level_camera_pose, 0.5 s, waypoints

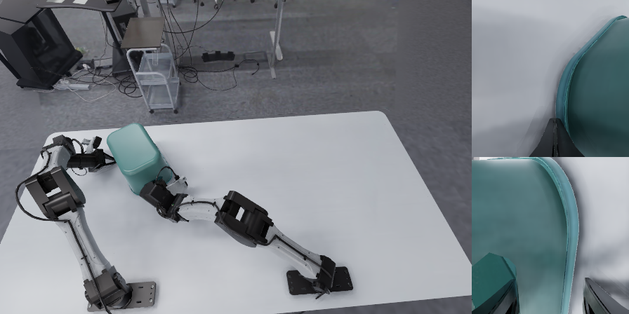R -317 860 439, -48 54 69, 35 84 -41, 48. L -531 877 576, 60 67 43, 75 -66 0, 0. Camera 889, -1 83 56, 100 1 0
R421715360452554569535584459048 L367719394560567543575434500000

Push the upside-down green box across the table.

R420715359452570553540571443048 L370722392558572538577436503000
